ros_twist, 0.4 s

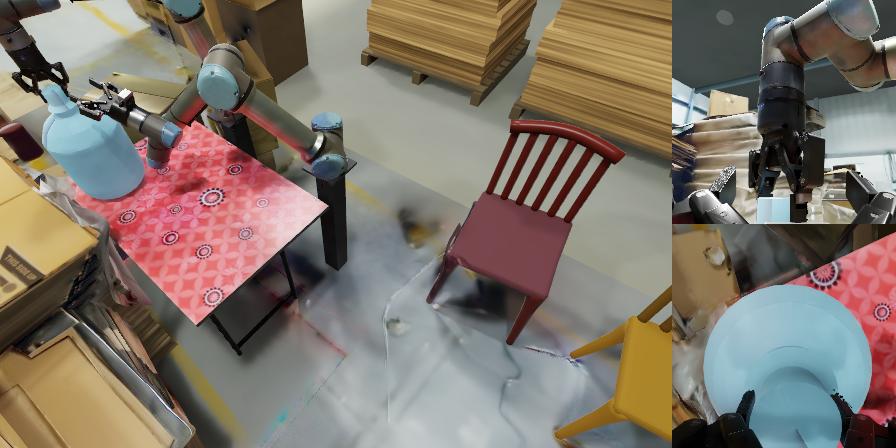R 583 -348 397, 0 0 -100, -88 47 1, 63. L 531 -244 436, 33 -82 47, -93 -37 0, 87. Camera 836 1053 1059, -46 -40 -79, -62 78 -4

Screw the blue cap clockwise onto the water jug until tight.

right_twist: {linear: {x: 0.001, y: 0.000, z: -0.024}, angular: {x: 0.00, y: 0.00, z: 0.00}}
right_gripper: {position: 0.023}
left_twist: {linear: {x: 0.000, y: 0.001, z: 0.001}, angular: {x: 0.00, y: 0.00, z: 0.00}}
left_gripper: {position: 0.088}
